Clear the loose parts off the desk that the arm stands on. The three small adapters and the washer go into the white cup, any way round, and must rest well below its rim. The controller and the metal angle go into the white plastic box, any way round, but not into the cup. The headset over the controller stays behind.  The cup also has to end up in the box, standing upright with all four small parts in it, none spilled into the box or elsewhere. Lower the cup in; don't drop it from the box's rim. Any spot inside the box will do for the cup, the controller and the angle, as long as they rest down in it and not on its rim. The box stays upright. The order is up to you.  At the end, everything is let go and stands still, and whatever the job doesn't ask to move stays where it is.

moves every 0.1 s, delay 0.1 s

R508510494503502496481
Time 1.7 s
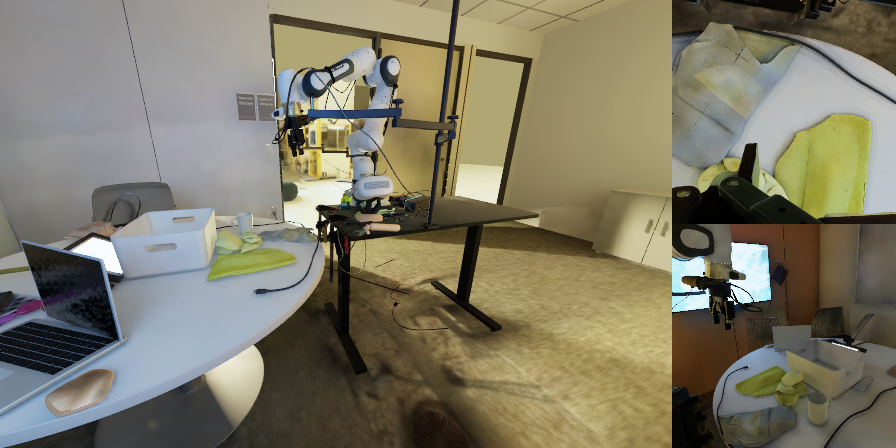C517 R457510534511599494547489412088e553410588

R517519488506504492481
R532535478512507486484
R544547470516509481494
R554555464520511478500
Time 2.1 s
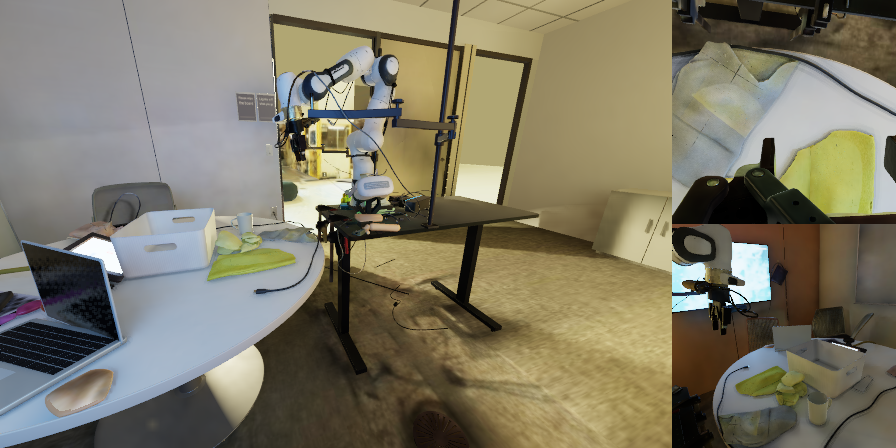C517 R464517531520598501542493410070e548409584

R557559461523512476500
R559559460525513477500
R558558459526513477500
R559557459527514479500
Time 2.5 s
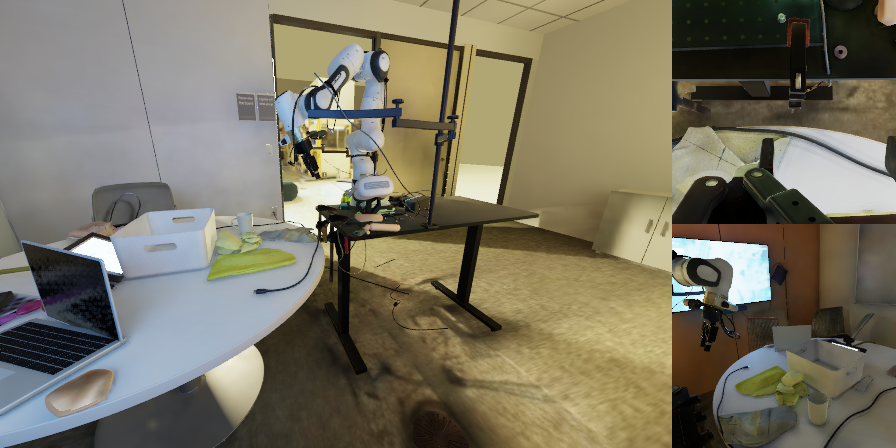C517 R483535521540589520532507405070e531409572

R560556459528514481500
R558552461528513483500
R556549463528512485500
R548542467525511488500
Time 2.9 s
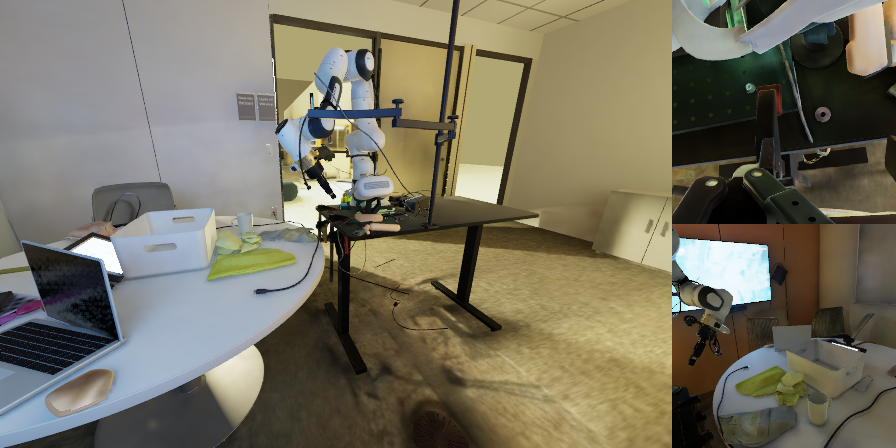C517 R499550513555576534524525406070e514414558

R541536470522510490500
R531526476518508493500
R524518480514506495500
R515508485510505496500
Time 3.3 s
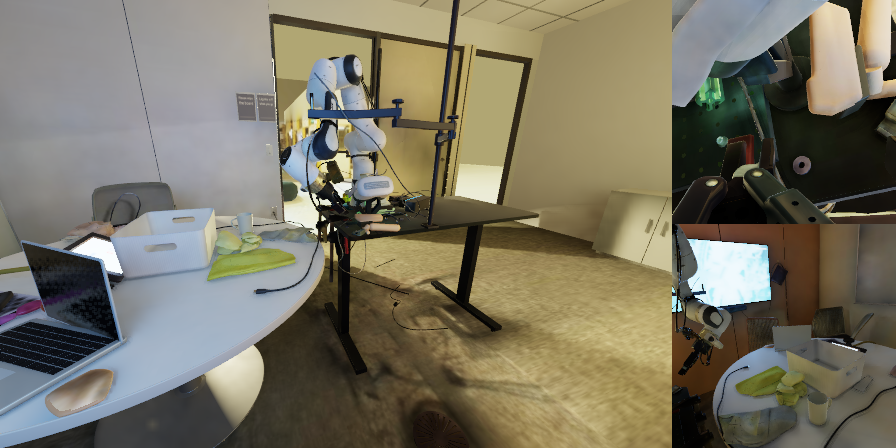C517 R512563506564563545520543412070e500424544

R508500489506503497500
R503495492504503498500
R501492494503502499500
R501492495502502499500
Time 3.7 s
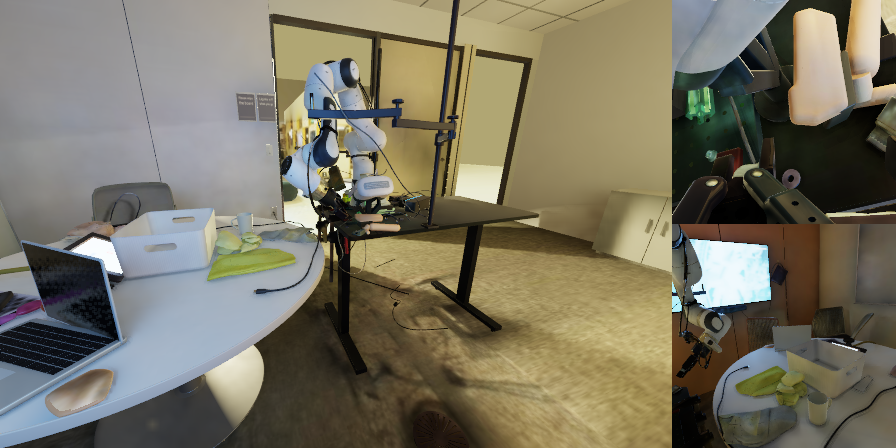C517 R514565505565560546519546413070e497428540

R502493496502502499500
R502494496
R501496498
R501498499
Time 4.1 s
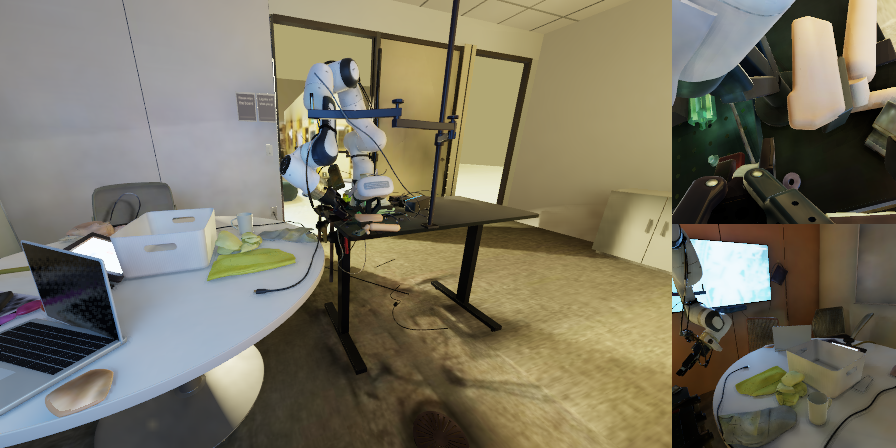C517 R514563503567559546518547414070e497428540

hold
hold
hold
hold
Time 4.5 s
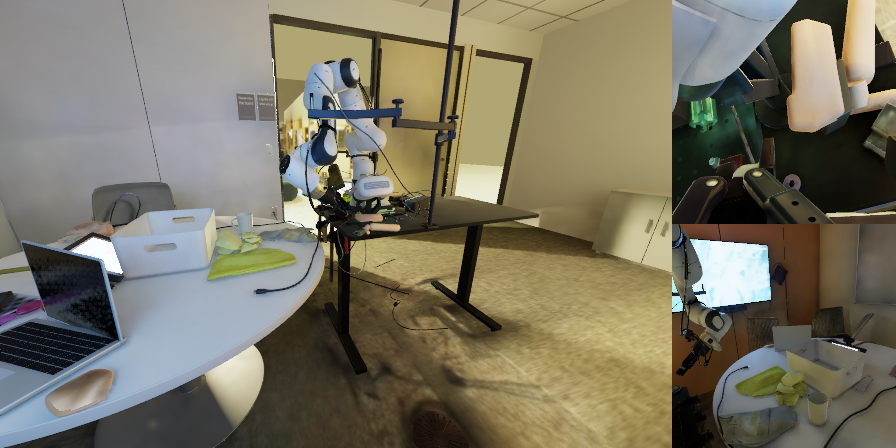C517 R514563503567559546518547414070e497428540

hold
hold
hold
hold
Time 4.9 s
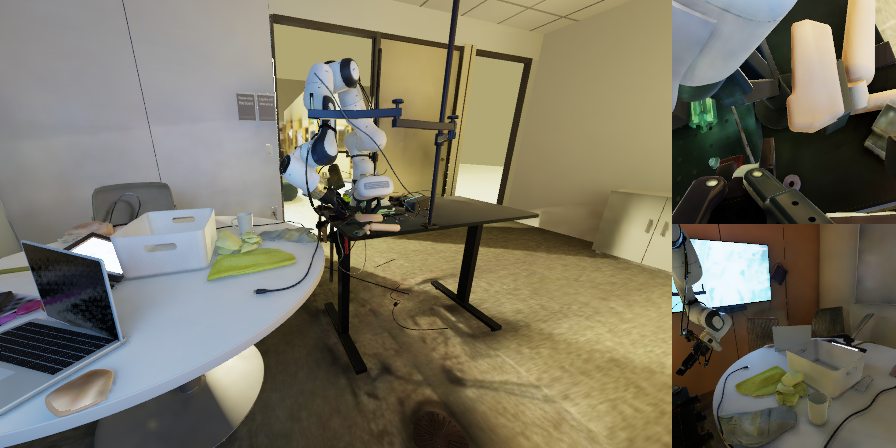C517 R514563503567559546518547414070e497428540

hold
hold
hold
hold
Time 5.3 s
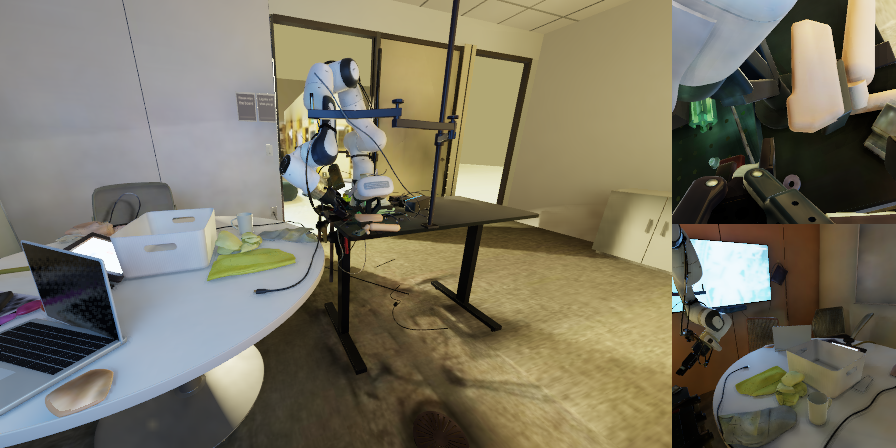C517 R514563503567559546518547414070e497428540

hold
hold
hold
hold
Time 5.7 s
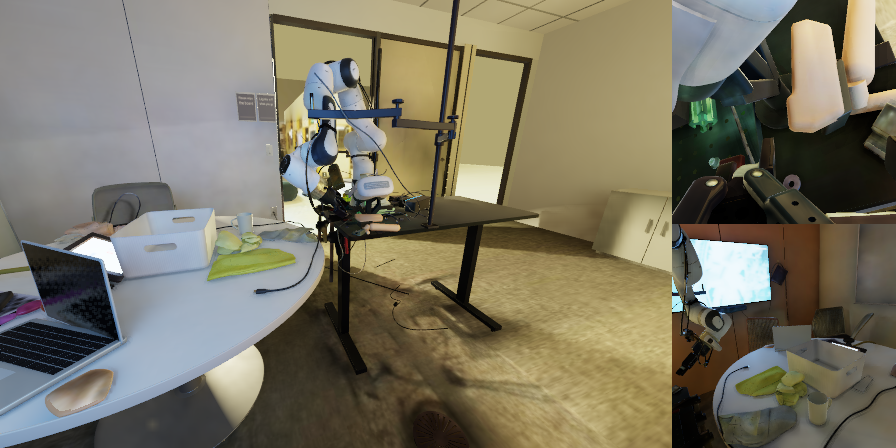C517 R514563503567559546518547414070e497428540

hold
hold
hold
hold
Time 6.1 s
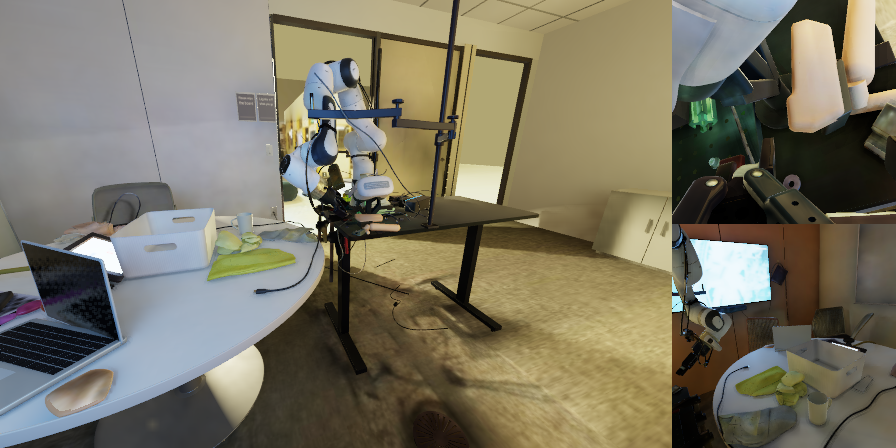C517 R514563503567559546518547414070e497428540

hold
hold
hold
hold
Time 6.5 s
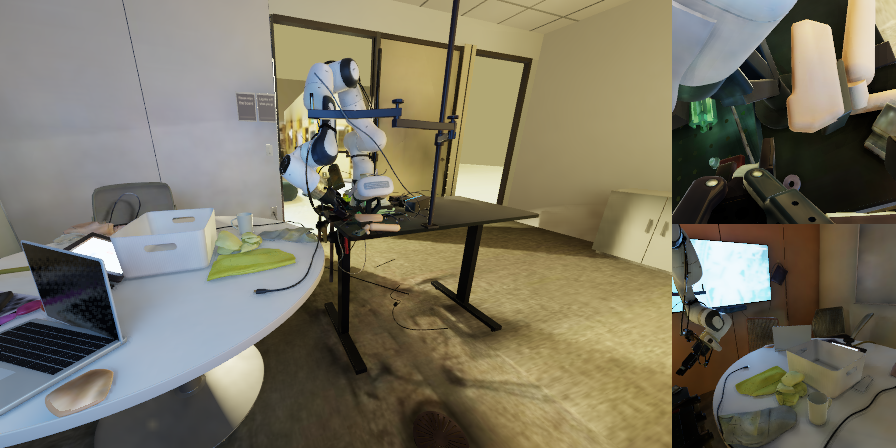C517 R514563503567559546518547414070e497428540

hold
hold
hold
hold
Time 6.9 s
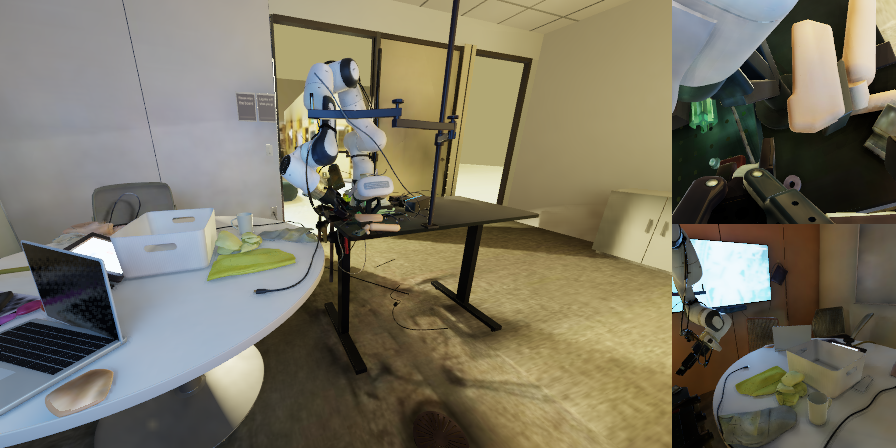C517 R514563503567559546518547414070e497428540

hold
hold
hold
hold
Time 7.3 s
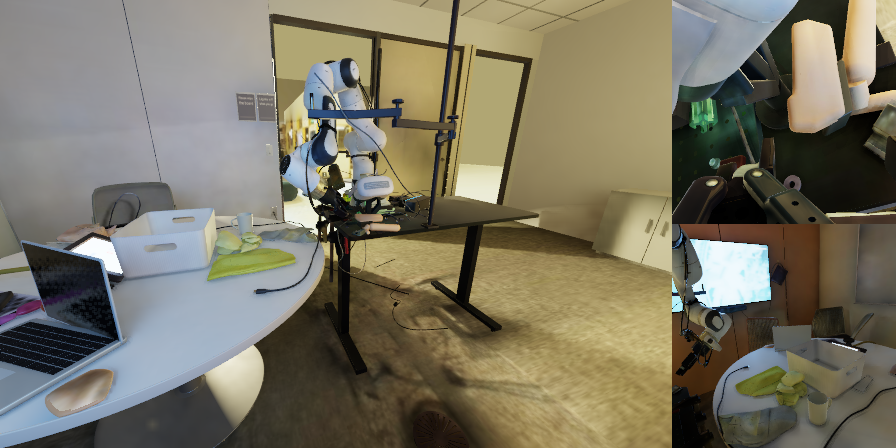C517 R514563503567559546518547414070e497428540

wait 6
R506505503
R511510505500499500500
R520516509
R526521511500498500500
R530523513
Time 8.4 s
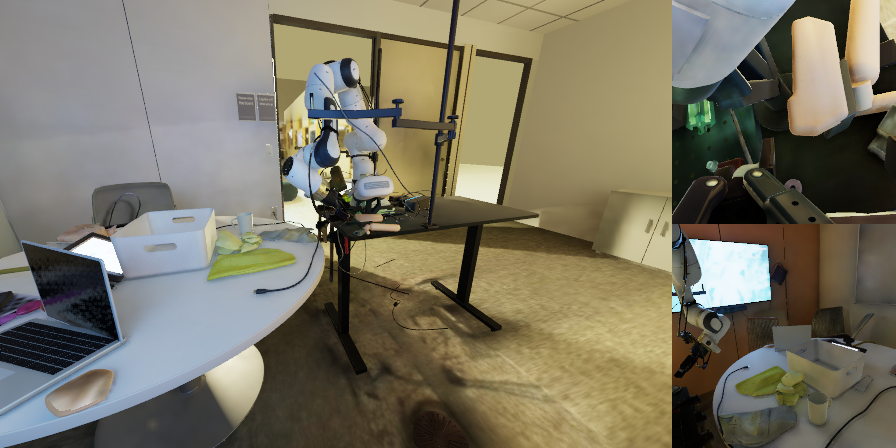C517 R518566506566559546518547414070e498428540

R530524513500497499500
R527522512
R523519511
R519515508
